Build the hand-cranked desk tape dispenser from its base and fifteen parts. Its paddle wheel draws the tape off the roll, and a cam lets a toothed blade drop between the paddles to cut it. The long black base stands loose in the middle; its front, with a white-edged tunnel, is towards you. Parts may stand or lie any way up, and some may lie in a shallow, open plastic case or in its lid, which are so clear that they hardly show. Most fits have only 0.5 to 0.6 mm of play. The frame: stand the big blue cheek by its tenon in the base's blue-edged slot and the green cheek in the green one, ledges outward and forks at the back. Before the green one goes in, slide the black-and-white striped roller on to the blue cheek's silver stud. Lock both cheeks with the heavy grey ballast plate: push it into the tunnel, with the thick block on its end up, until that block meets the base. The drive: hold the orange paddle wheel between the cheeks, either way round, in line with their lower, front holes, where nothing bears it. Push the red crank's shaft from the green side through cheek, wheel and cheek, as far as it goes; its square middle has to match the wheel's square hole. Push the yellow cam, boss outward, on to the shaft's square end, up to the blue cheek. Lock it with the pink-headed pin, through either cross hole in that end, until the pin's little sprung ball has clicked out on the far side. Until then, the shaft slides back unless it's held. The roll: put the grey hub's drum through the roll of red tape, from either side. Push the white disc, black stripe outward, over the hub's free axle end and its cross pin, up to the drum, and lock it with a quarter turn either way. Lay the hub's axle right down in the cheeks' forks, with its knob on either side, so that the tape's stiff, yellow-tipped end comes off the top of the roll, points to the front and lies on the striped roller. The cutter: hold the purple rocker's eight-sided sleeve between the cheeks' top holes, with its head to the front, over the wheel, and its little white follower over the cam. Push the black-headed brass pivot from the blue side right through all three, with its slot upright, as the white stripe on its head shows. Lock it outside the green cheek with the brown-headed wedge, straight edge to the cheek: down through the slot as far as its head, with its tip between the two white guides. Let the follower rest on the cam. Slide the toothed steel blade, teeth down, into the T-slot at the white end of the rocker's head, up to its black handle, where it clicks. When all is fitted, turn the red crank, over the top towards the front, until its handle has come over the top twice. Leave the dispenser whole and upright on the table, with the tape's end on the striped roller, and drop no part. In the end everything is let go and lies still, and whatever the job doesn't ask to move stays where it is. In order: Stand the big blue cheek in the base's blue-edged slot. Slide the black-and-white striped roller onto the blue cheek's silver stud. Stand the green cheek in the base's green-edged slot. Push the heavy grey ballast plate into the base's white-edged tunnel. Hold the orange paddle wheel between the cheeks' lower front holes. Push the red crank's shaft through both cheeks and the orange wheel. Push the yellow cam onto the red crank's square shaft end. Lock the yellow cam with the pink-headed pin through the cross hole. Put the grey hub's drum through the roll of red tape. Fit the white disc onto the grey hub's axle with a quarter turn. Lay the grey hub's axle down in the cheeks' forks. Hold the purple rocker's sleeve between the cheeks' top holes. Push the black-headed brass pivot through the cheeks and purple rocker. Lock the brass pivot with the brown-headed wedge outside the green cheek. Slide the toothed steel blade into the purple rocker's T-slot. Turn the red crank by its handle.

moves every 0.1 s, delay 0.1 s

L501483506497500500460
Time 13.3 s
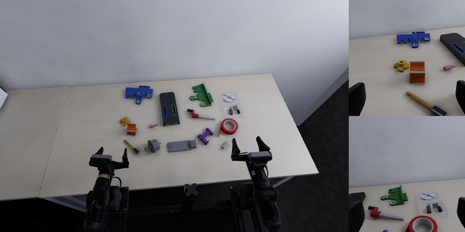C557 R574689352488502599599507511100 L429705345502528596600505497100

L503466512495501500460
L505449529491501500468
L506441542489501499487
L507449558487501499500
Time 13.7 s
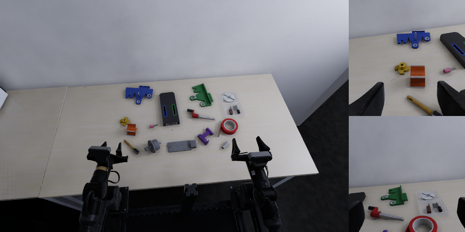C557 R574689352488502599599507511100 L429696349501536593600506496056

L509458568487501499500
L510476574486501499500
L510487577487501498500
L510501577487501499500
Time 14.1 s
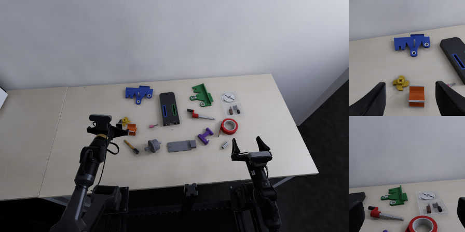C557 R574689352488502599599507511100 L431683371503550587600504495054

L510510577488501499500
L510521574489501499500
L511527572490501499500
L511535568490501499500
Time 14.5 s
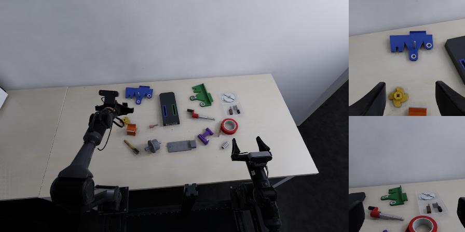C557 R574689352488502599599507511100 L432688397503563577600503494054

L512540566491501499500
L511547561492501499500
L511551557492501499500
L511556552493501499500
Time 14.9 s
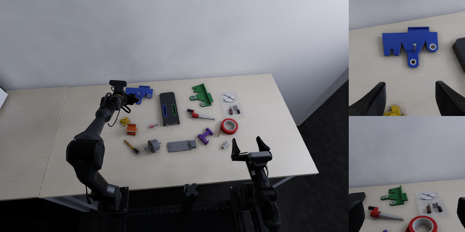C557 R574689352488502599599507511100 L434706420504573568600502493054

L511557549494501499500
L511559543495500499500
L510559540496500499500
L509550533498500499500
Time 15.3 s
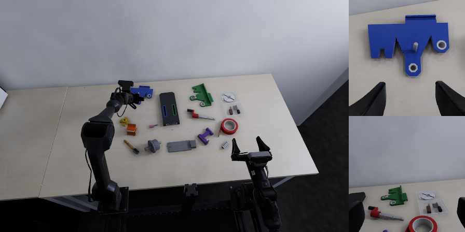C557 R574689352488502599599507511100 L436728433504579561600501492054

L508542528499500500500
L507529524
L507520523
L505509516
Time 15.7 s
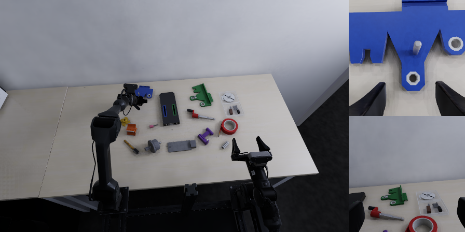C557 R574689352488502599599507511100 L437741440504581558600501492054

L504501510
L504496506
L504495506
L504495505
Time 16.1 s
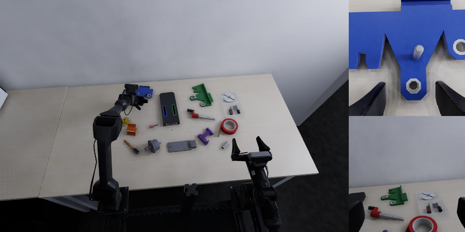C557 R574689352488502599599507511100 L437743442504581559600501492054

L503496504
L502498502
hold
hold
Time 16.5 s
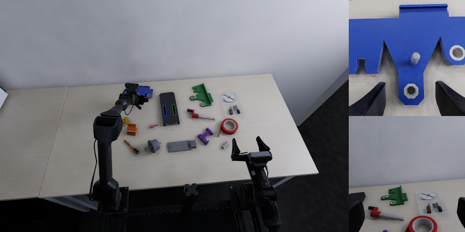C557 R574689352488502599599507511100 L438742443504580560600501492054

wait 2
L500505502
L500508504
L500508503
L500507503
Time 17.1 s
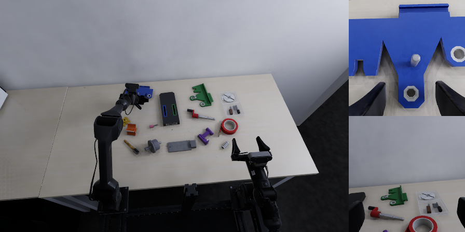C557 R574689352488502599599507511100 L438744444504580560600501492054

L500506504
L500506506
L500504504
L500504504
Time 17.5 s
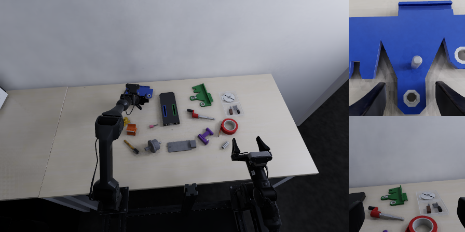C557 R574689352488502599599507511100 L438746445504580560600501492054

L500504504
L500503503
L500502501
hold
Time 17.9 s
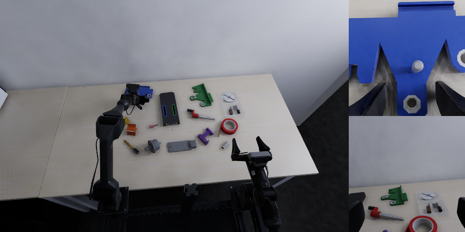C557 R574689352488502599599507511100 L438747446504580560600501492054

hold
hold
L500500499499500499460
L500501499499500499460
L500501499499500500460
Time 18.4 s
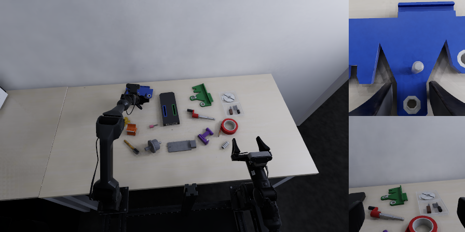C557 R574689352488502599599507511100 L438747446504580560600501492036

L499502498499500500469
L499501499499500500469
L499501499499500500469
hold
